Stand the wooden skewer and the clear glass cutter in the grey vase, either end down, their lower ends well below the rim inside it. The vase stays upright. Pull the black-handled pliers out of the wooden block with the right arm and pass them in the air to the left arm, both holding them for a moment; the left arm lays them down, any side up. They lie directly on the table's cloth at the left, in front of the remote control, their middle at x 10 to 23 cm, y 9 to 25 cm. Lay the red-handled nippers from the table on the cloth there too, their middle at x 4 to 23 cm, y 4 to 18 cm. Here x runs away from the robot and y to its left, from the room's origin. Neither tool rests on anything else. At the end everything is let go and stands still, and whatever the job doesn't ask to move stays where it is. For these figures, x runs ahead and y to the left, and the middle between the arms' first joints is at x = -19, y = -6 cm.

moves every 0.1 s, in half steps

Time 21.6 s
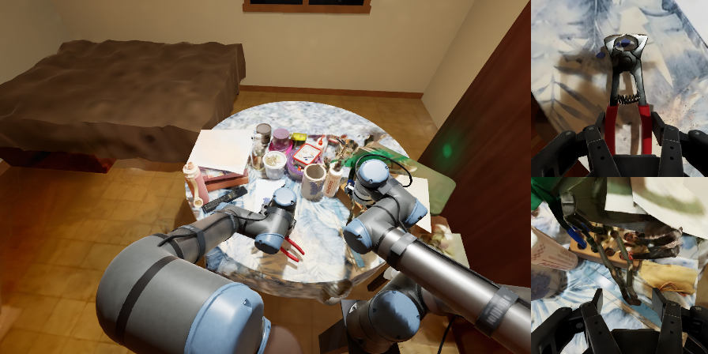C550 R593691378526592528570502429065 L516724354500600500568500573059

R482524490494484476500 L469500499500490500490
R482524490496482478500 L469502499500490500490
R484526491493482478500 L469502496500490500490
R484526491495484479500 L469502496500490500490
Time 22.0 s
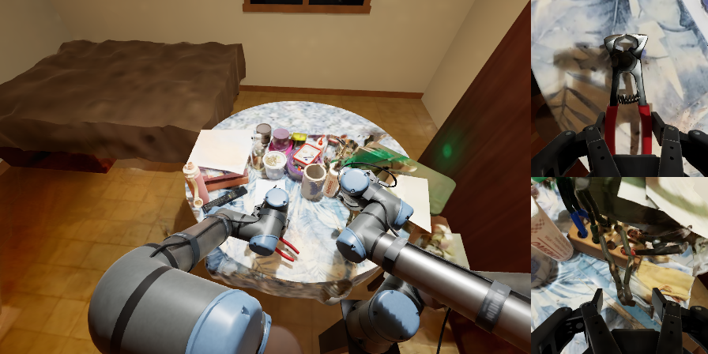C550 R590695376536589529577489437065 L510724354500600500563500578059

R487524491495486479500 L469500499500490500490
R488522492498488482500 L469502499500490500490
R491522495496488483500 L467502498500490500490
R494522497496490486500 L469502496500492500490
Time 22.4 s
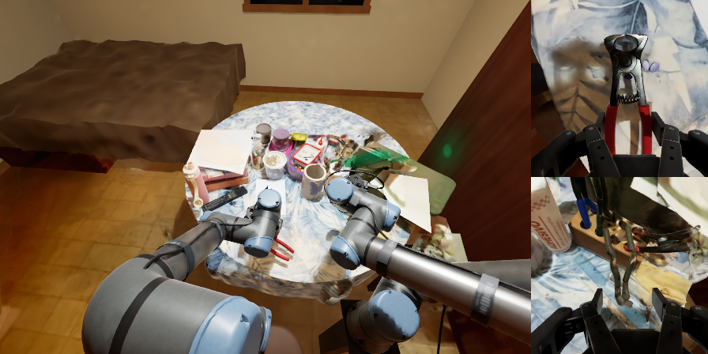C550 R588699375543585530580479444065 L505724353500600500558500581059

R497520497497492489500 L469500499500490500490
R501520499498494493500 L470502497500490500490
R503518500 L469502499500490500490
R504518504 L469502496500490500490
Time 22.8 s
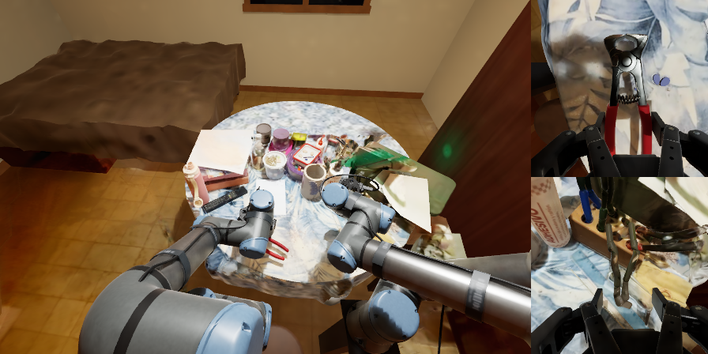C550 R588702375545584531581475447065 L499724353500600500553499585059

R506518505 L467502498500490500490
R509518505 L469502496500490500490
R510516504 L472502499500492500490
R506512503 L480502498
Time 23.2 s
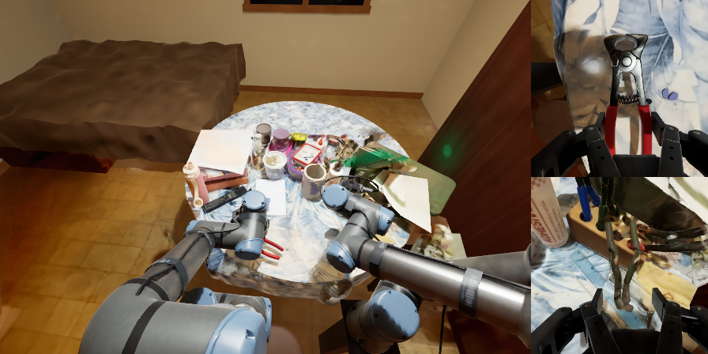C550 R589705375545584531581475447065 L494725353500600501548499588059

R506512503 L483504498499496501490
R506512503 L484506497
R506512503 L483506498500496500490
R506510503 L486508498
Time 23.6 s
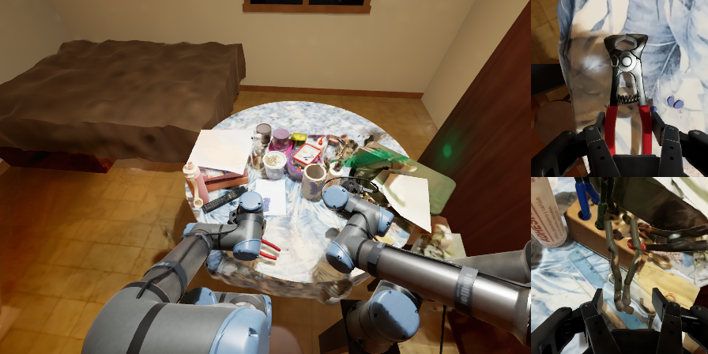C550 R589707376545584531581475447065 L491726352500600500546500589059

R506510503 L487508499
R506510503 L487508499500498500490
R504508501 L490508499
R504508501 L492508500
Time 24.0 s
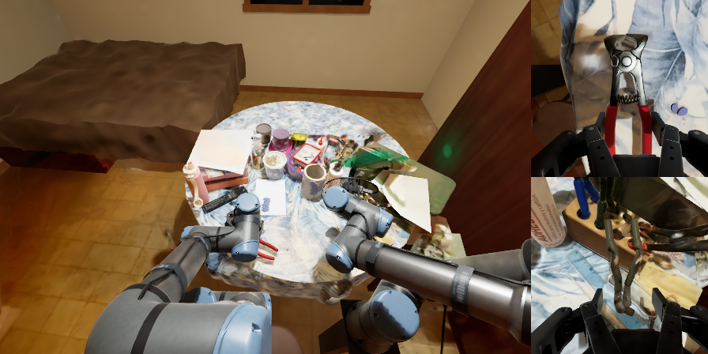C550 R590708376545584531581475447065 L488727352500600501545499589059

R504508501 L493508499
R504508501 L493508499
R504506501 L494508500
R504506501 L494508500
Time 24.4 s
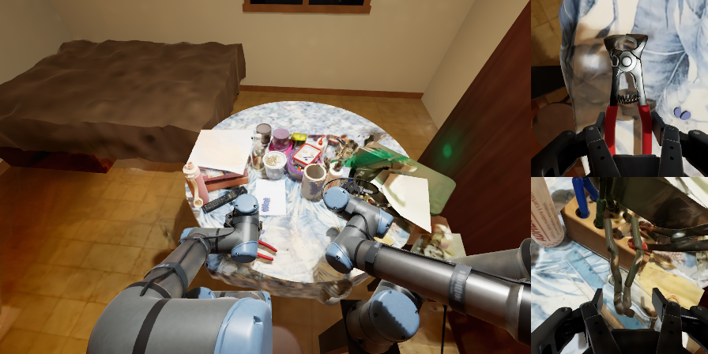C550 R591709377545584531581475447065 L487728352500600501545499589059

R503506503 L496506499
R501504501 L496504499
R503504500 L497504500
R503504500 L497504500
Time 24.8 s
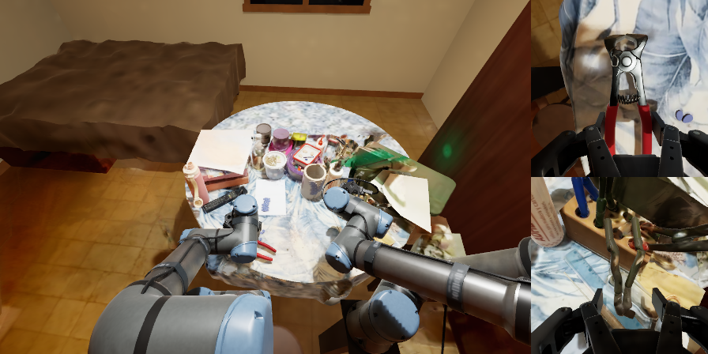C550 R591710377546584530581475447065 L487729352500600501545499589059

R503504500 L496506499
R503504503 L496506499
R504504501 L496506499
R504504501 L497504500
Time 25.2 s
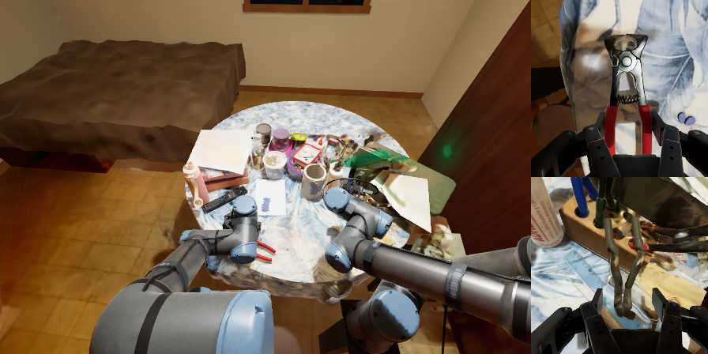C550 R591711377546584531581475447065 L486730352500600501545499589059

R503504500 L497504500
R501504501 L497506500
R503504500 L496506499
R503504500 L496506499
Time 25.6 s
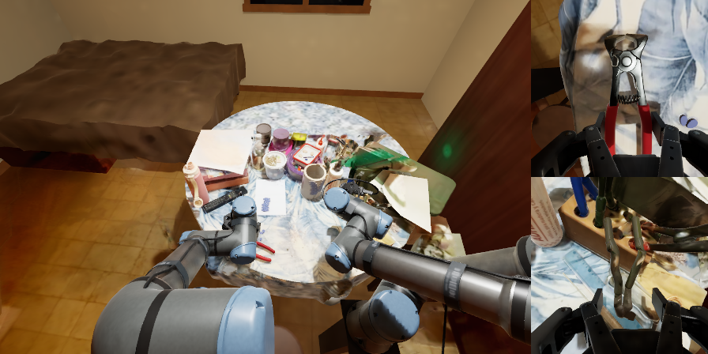C550 R591711377546584530581475447065 L485731352500600501545499589059

R503504500 L497504500
hold
hold
hold
hold
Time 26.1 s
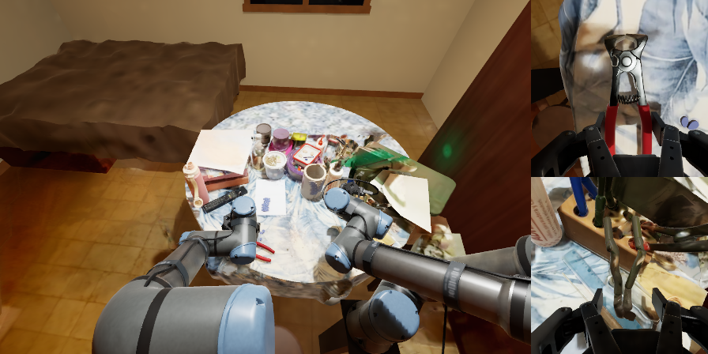C550 R592711377546584530581475447065 L485731352500600501545499589059

R501502501499500501493 L500500500500500500515
R503504503497500503493 L500500500500500500515
R503504503496498504494 L500500500500500500515
R503502503 L500500500500500500510
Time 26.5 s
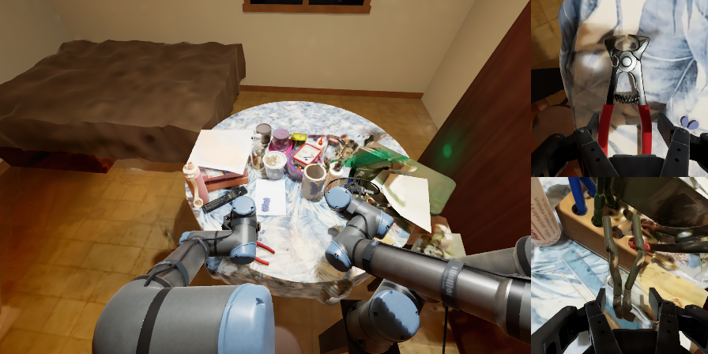C550 R592712377544585529582476448058 L485731352500600501545499589074

R500502503499498504500
R503504503499500507500
R503504503499498507500
R504504501497498506500
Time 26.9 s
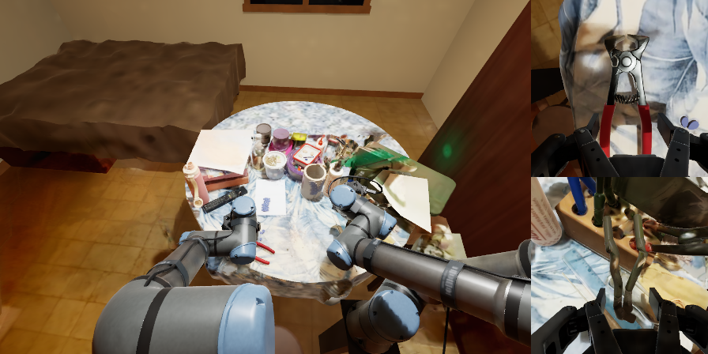C550 R593713378541587529583478449058 L485731352500600501545499589074

R501504501
R501504501497500506500
R500502503497500506500 L500498500
R503502503497498506500
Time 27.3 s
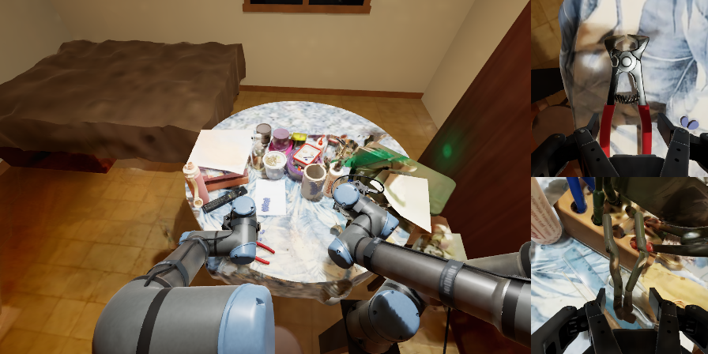C550 R593713378538588528584480449058 L485731352500600501545499589074

R502502504497498506500
R502504504497498506500
R503504503497500506500
R502502504
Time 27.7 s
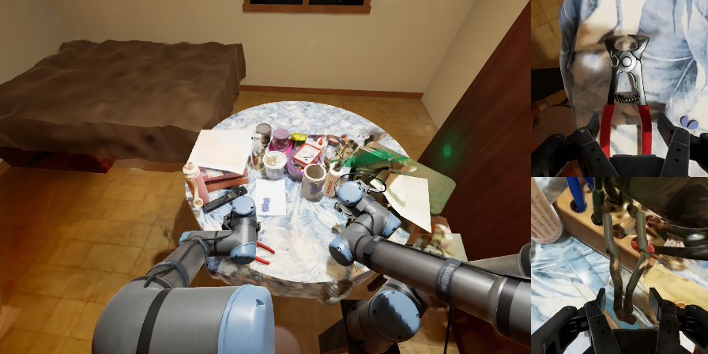C550 R594714379535590527585482450058 L485731352500600501545499589074

R502502504499500504500 L500498500
R500502503499498504500
R501502501499498507500 L500496500
R501504501 L500496500
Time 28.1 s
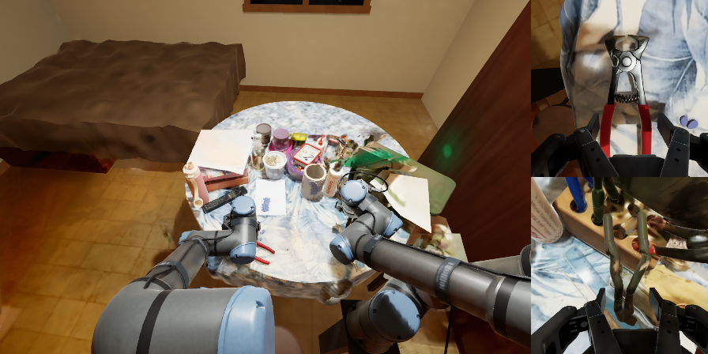C550 R594715379532591527586484451058 L485730352500600501545499589074

R503504503499500504500 L500494500
R502504504499498504500 L500496500
R503504503497498506500 L500494500
hold
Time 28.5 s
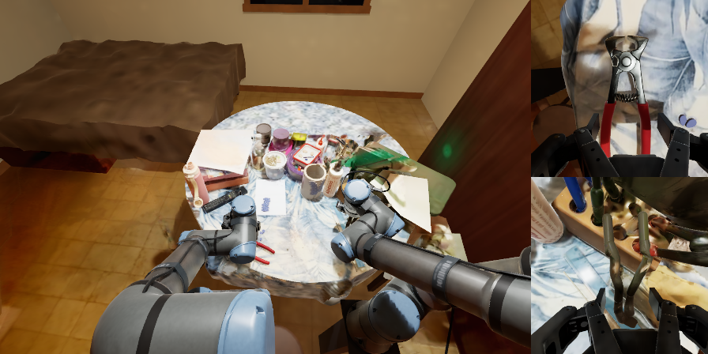C550 R595715380529592526587486452058 L485730352500600501545499589074

R501504501 L500496500
L500496500
R500504503500500503500 L500494500
R500502503 L500494500
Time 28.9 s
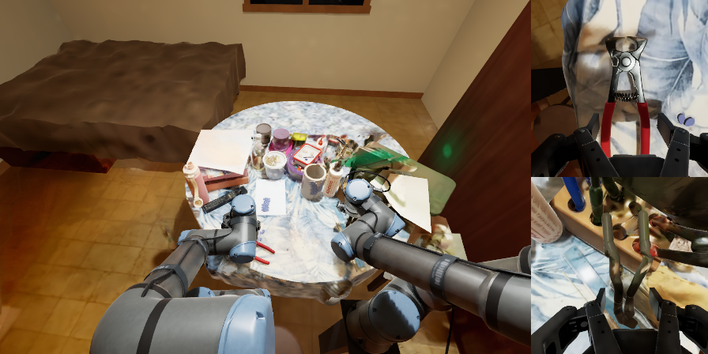C550 R595716380528593526587487452058 L485729352500600501545499589074

R503504503499500504500 L500494500
R503504503 L500494500
R503504503497498503500 L500494500
L500496500
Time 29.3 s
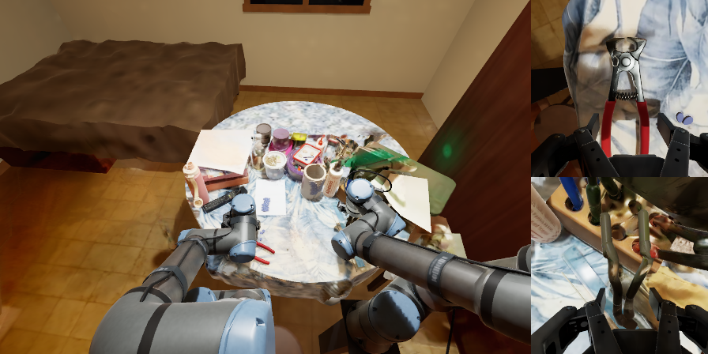C550 R596717380526593525587488453058 L485728352500600501545499589074

R500502503 L500494500
R499502504 L500494500
R500504503 L500494500
R500504503 L500494500
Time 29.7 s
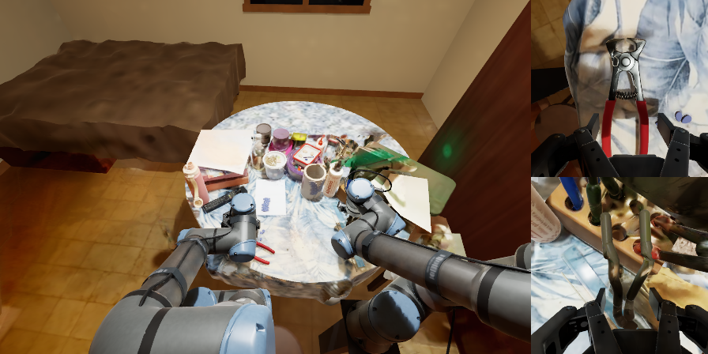C550 R596717381526593525587488453058 L485727352500600501545499589074

R500504503 L500494500
R501504501500500503500 L500494500
R501504501 L500494500
R501504501 L500494500
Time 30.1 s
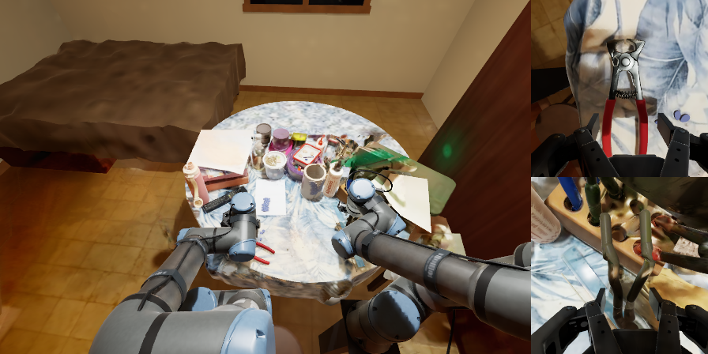C550 R596718381525594525588489453058 L485726352500600501545499589074

R501504501 L500494500
R501504501 L500496500
R501506501 L500494500
R501506501 L500494500
